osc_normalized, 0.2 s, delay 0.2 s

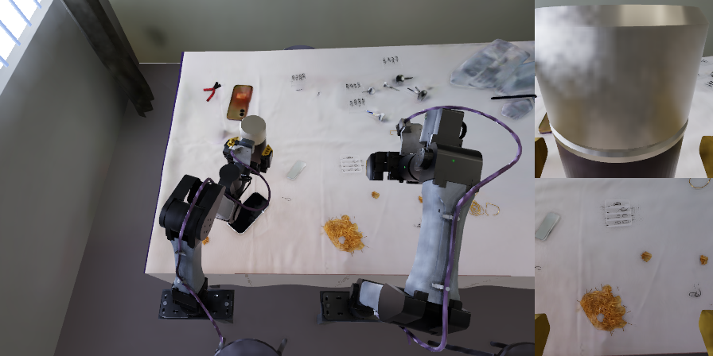R 280 -277 313, 47 0 -88, -2 -100 -2, 93. L 466 82 139, 96 -30 1, -30 -96 0, 93. Camera -82 14 950, 46 2 -89, 1 -100 -1

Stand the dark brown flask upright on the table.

[0.000, 0.000, 0.000, 0.000, 0.000, 0.000, -1.00, 0.035, -0.014, -0.001, 0.000, 0.000, 0.000, -1.00]
